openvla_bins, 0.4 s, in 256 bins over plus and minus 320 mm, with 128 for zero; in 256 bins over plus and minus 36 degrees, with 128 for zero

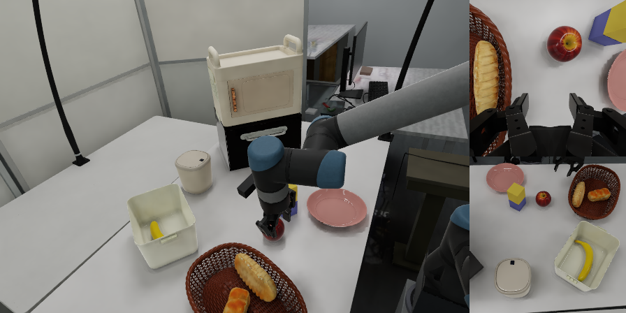R 123 187 795, 21 69 69, 68 -62 40, 52. Camera 758, -10 -84 -53

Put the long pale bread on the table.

105 163 120 89 135 159 157
